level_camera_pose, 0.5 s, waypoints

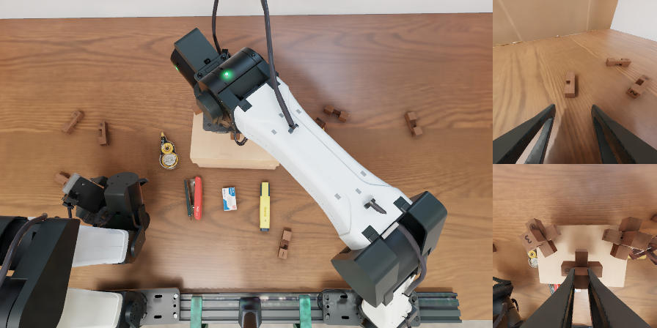R -27 535 229, -2 96 27, 100 3 -3, 18. L -378 670 105, -81 41 43, 47 1 88, 52. Camera 705, -1 97 25, 100 1 0
R493634307498596527600503497018 L405667276419541543547501588052

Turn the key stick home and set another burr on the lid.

R493637309500597526600500497000 L405667276419541542547501588052
